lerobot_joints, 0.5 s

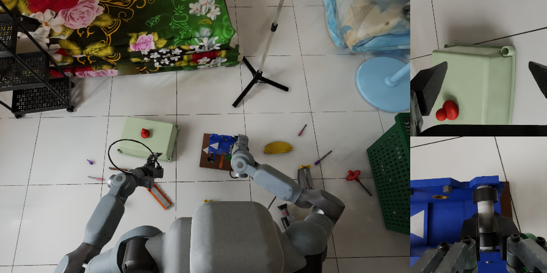R joints -37 56 -31 103 92 -20 71, 465 -117 178, 50 -5 -87, -12 -99 -2, 17. L joints 89 -41 -27 -108 35 -5 36, 380 266 187, 52 -37 -77, -80 10 -59, 85. Camera 59 51 1515, 32 0 -95, 0 -100 0
{"right_j1.pos": -37.2, "right_j2.pos": 56.4, "right_j3.pos": -31.4, "right_j4.pos": 102.6, "right_j5.pos": 92.4, "right_j6.pos": -20.0, "right_j7.pos": 71.1, "right_grip.pos": 17, "left_j1.pos": 89.3, "left_j2.pos": -40.6, "left_j3.pos": -27.0, "left_j4.pos": -107.6, "left_j5.pos": 34.8, "left_j6.pos": -5.2, "left_j7.pos": 36.2, "left_grip.pos": 83}

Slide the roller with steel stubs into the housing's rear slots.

{"right_j1.pos": -37.0, "right_j2.pos": 56.3, "right_j3.pos": -31.5, "right_j4.pos": 102.4, "right_j5.pos": 92.6, "right_j6.pos": -19.9, "right_j7.pos": 70.9, "right_grip.pos": 30, "left_j1.pos": 89.3, "left_j2.pos": -40.6, "left_j3.pos": -27.0, "left_j4.pos": -107.6, "left_j5.pos": 34.8, "left_j6.pos": -5.2, "left_j7.pos": 36.2, "left_grip.pos": 84}
